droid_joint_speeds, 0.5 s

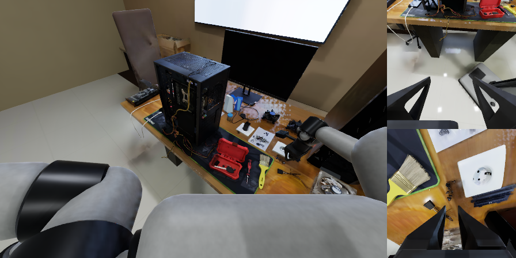R joints -10 61 -17 -105 4 71 -51, 431 -412 51, 0 0 -100, 48 -88 0, 25. L joints 23 117 -55 -105 46 -64 -6, 200 397 87, 63 -48 -61, -61 -80 0, 89. Torso joints 658. Base. Camera 62 61 634, 70 0 -72, 0 -100 0

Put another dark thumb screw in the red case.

[0.13, -0.29, 0.25, 0.11, 0.04, 0.29, 0.22, 0.71, 0.00, 0.00, 0.00, 0.00, 0.00, 0.00, 0.00, 0.00, 0.000, 0.000, 0.000, 0.000]
